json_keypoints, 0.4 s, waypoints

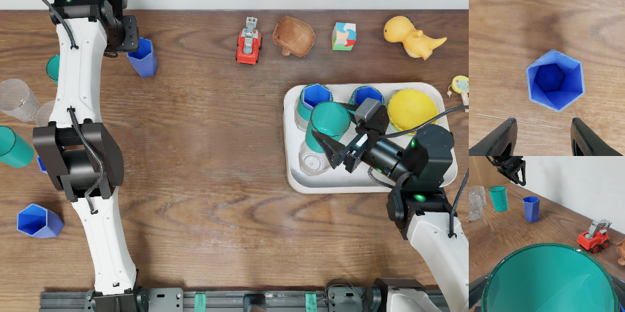R 332 -134 230, 65 73 -19, 74 -67 -2, 73. L 554 286 161, 41 -2 -91, 6 -100 5, 38. Camera 35 51 906, 32 -1 -95, -1 -100 1
{"right": {"points": [253.2, -222.3, 252.9, 297.2, -103.4, 231.2, 366.2, -165.4, 229.6]}, "left": {"points": [505.3, 288.4, 270.8, 556.0, 257.1, 162.7, 552.6, 314.5, 159.8]}}

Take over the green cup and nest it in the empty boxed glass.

{"right": {"points": [245.1, -232.0, 231.9, 290.7, -116.0, 210.0, 351.6, -167.9, 208.7]}, "left": {"points": [521.7, 298.1, 249.4, 573.3, 273.0, 140.1, 566.0, 330.0, 138.7]}}
